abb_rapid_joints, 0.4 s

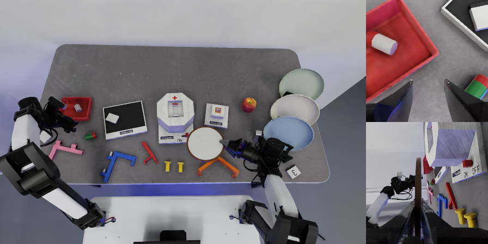R joints -13 65 21 16 -74 61, 263 -191 160, 47 87 -14, -6 -12 -99, 6. L joints 31 110 81 -46 27 59, 393 442 75, 41 -27 -87, -54 -84 1, 34. Camera -1 -6 942, 41 -4 -91, -2 -100 3
T_ROB_R: MoveAbsJ [-13.0,65.0,21.1,16.1,-73.9,61.0], vmax, fine, tool0;
T_ROB_R: g_MoveTo 5.9;
T_ROB_L: MoveAbsJ [31.0,109.7,81.4,-45.8,27.0,59.3], vmax, fine, tool0;
T_ROB_L: g_MoveTo 34.4;

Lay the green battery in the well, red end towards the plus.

T_ROB_R: g_MoveTo 0.0;
T_ROB_L: MoveAbsJ [32.3,114.4,87.9,-68.8,29.9,104.5], vmax, fine, tool0;
T_ROB_L: g_MoveTo 35.3;
